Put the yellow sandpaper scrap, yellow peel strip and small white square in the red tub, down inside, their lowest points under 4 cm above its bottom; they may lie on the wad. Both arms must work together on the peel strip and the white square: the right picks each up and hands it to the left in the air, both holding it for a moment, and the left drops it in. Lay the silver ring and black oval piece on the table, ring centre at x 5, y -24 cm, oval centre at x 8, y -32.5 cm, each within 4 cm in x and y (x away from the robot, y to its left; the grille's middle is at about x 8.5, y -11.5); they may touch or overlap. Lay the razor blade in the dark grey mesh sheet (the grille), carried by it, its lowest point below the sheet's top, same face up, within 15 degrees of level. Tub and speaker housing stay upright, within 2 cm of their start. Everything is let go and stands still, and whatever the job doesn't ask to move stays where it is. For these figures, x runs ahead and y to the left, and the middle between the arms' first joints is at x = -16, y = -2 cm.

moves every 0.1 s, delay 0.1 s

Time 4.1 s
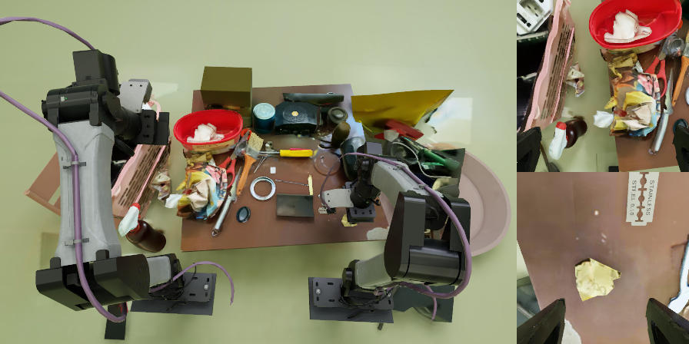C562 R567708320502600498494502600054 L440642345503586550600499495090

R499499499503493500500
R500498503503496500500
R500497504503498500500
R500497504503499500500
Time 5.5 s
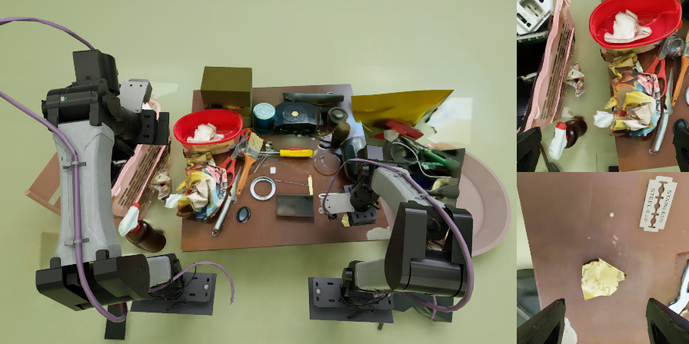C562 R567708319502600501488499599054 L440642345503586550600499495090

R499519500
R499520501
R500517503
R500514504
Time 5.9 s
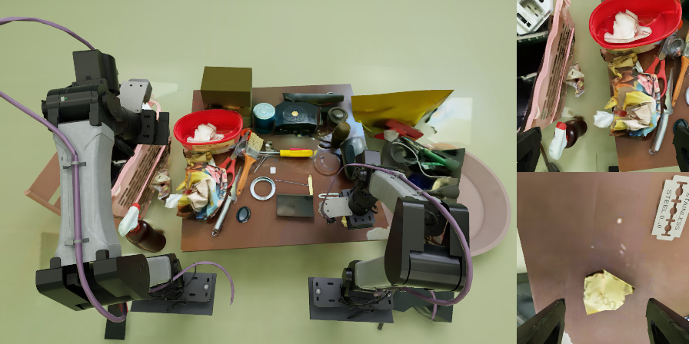C562 R567713318502600500488500599054 L440642345503586550600499495090

R500511503
R500510502
R499509500
R499508498
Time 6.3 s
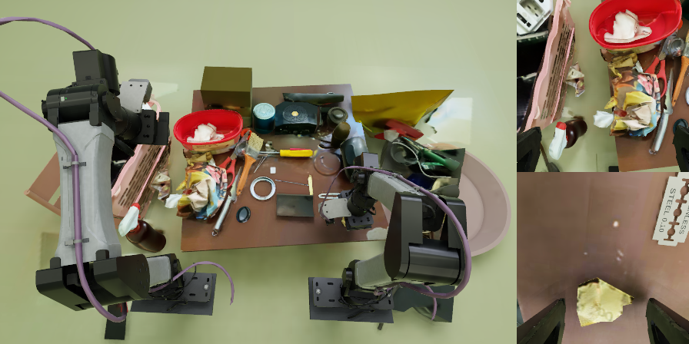C562 R567715319502600502488499599054 L440642345503586550600499495090

R499507496
R499506496
R499505497
R499504498
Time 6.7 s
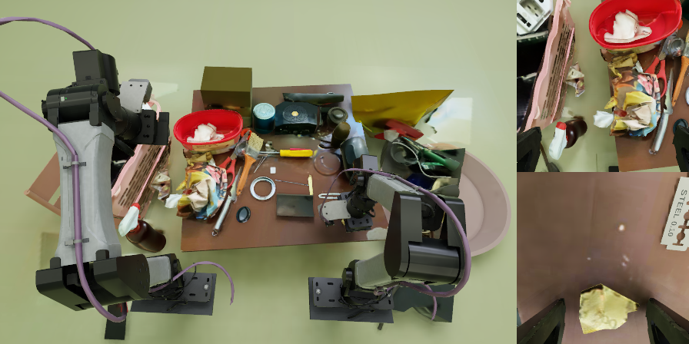C562 R567716319502600502488499599054 L440642345503586550600499495090

R499504498
R499504498
R499504498499500500495
R499504498499500500495
R499504499499500501494
R499504499499500501494
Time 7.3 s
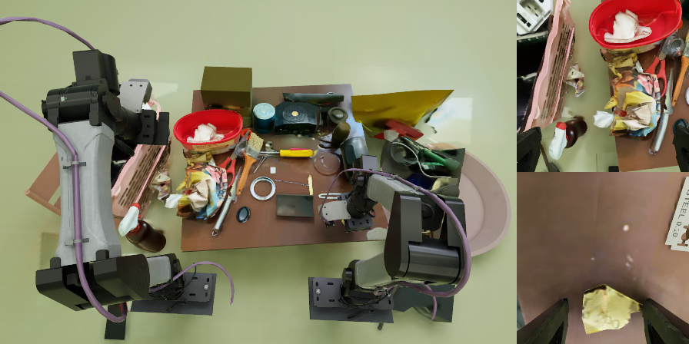C562 R567716318503600501488500599047 L440642345503586550600499495090

R499504499499500501494
R499504499499500501494
R499504499499500501494
R499504499499500501494
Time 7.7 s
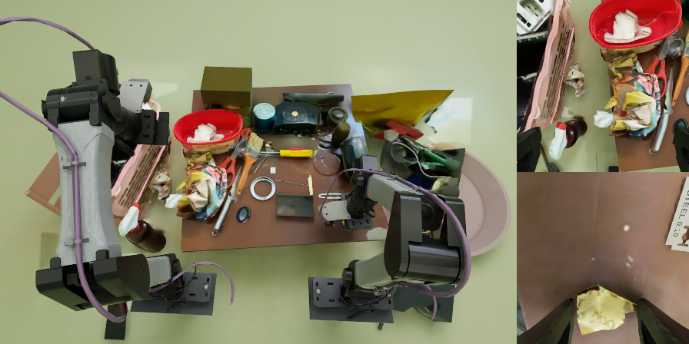C562 R567716318503600501488500599040 L440642345503586550600499495090

R499504499499500501494
R499504499499500501495
R499504499499500501495
R499504499499500501507
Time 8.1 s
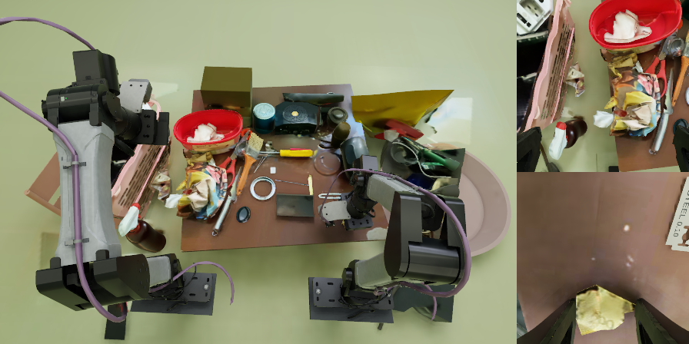C562 R567716318503600501488500599039 L440642345503586550600499495090

R499504499
R499504499
R499504499
R499504499
R499504499
R499504499
R499504499
R499504499
R499504499
R499504499
R499504499
R499504499
R499496505504500500500
R500488511509500500500
R500483514511500499500
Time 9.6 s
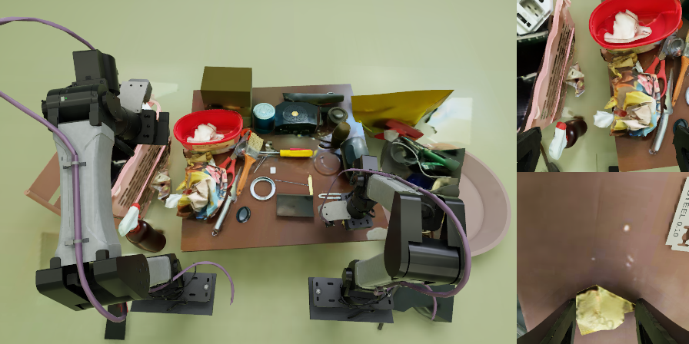C562 R567716318503600503488498599039 L440642345503586551600499495090

R501478517513500499500
R498477508507500500500
R497477498501500501500
R478477508501505503500
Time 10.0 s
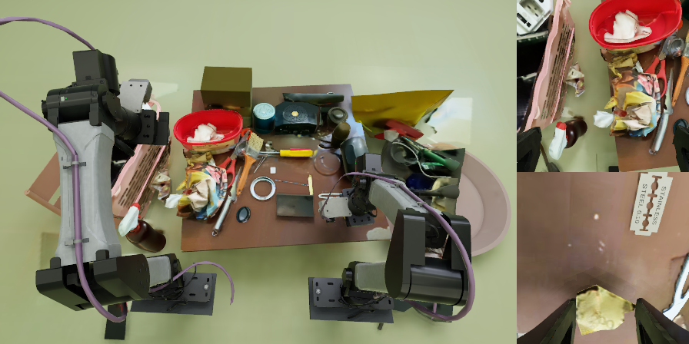C562 R567711321504599512487489599039 L440642345503586551600499495090

R461475524503511504500
R446473541508517506500
R443475548509524507500
R443476550509528508500
